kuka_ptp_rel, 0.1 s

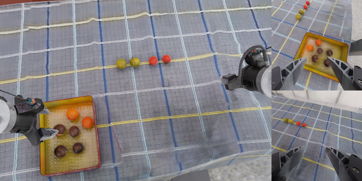R joints -52 -4 23 -115 89 28 -16, 416 -323 173, 56 15 -82, 26 -97 0, 60. L joints 14 -12 16 -107 -41 26 -35, 354 234 135, 16 -42 -89, -93 -36 0, 60. Camera 89 15 901, 40 -5 -92, -13 -99 0

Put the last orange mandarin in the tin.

R: GRIP(60.5)
L: PTP_REL {A1 0.33, A2 2.81, A3 0.08, A4 0.29, A5 -0.33, A6 -1.28, A7 -0.27}
L: GRIP(60.3)
